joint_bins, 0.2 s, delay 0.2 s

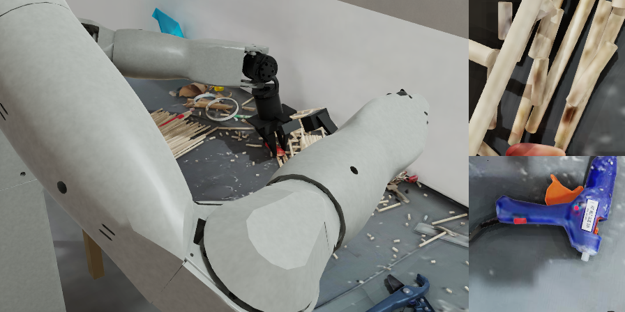R joints -17 -59 30 100 -6 -8 78, 475 -283 160, -9 58 -81, 99 16 0, 46. L joints 39 21 -51 -66 -37 20 68, 674 63 19, 16 -17 -97, -97 17 -19, 23. Camera -136 -877 703, 51 70 -49, 81 -59 0

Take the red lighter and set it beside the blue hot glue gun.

134 133 124 126 117 132 122 131 123 134 128 114 128 134 131 44
